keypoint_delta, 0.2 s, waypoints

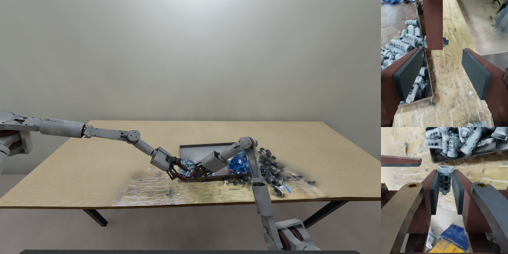R 19 595 395, -61 79 8, 78 61 -9, 15. L -25 582 392, 74 67 -11, -14 0 -99, 48. Base. Head 0 36. Camera 679, 0 59 81, 100 0 0

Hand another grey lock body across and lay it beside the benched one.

R499500498511507501487489504 L501501501501498495503497504 B500500500 E500500
